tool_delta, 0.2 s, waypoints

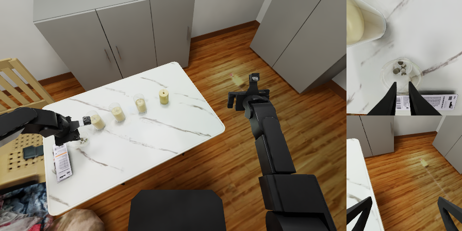R 288 509 396, 7 53 85, 99 -12 0, 99. L -409 614 248, 2 99 10, 41 8 -91, 17. Base. Camera 686, 0 87 50, 100 0 0

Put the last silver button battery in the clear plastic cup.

R500500500 L502502464501502500540 B500500500
